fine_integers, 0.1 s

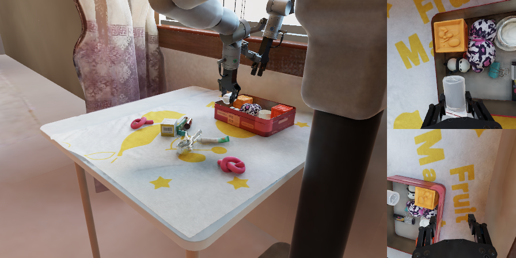R 468 -310 142, 10 26 -96, 20 -95 -23, 56. L 443 -116 83, 28 -26 -92, -96 -2 -29, 32. Camera -225 623 384, 70 -60 -40, -65 -76 0
46780,-31037,14229,-28724,-2689,-1839,5602,44297,-11554,8272,-21443,21898,-6150,3240

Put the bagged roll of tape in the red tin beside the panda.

46753,-31021,14217,-28720,-2693,-1842,5650,44258,-11467,6210,-21444,21880,-6067,2198
